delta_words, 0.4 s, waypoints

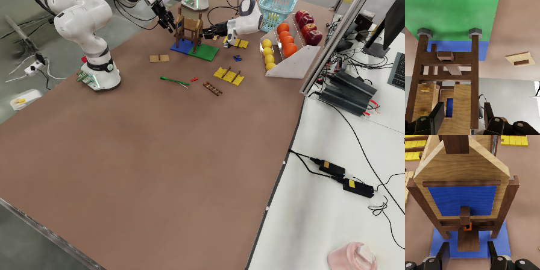R -141 761 1356, 60 77 -23, -36 0 -93, 48. L 47 714 1248, -84 42 34, -38 0 -93, 53. Camera 862, 5 82 58, 100 -6 0

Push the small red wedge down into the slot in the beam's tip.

R right 1 down 1 away 1 tipaway 0 L right 12 up 10 near 18 tipnear 7 cw 1 tipleft 2
